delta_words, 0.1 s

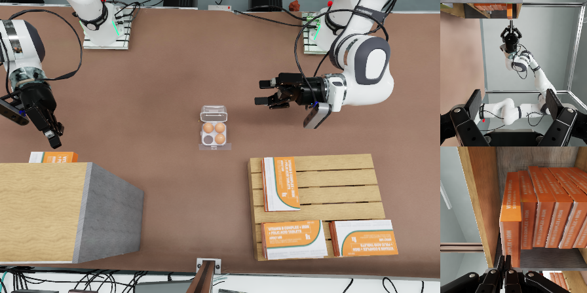R -421 642 223, 50 -1 -87, 1 100 -1, 5. L 101 632 362, -100 -1 -5, 1 -100 0, 87. Camera 1040, 0 95 32, 100 0 0

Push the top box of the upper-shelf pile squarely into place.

R right 1 down 6 near 36 tipaway 1 close 1 L right 0 open 1
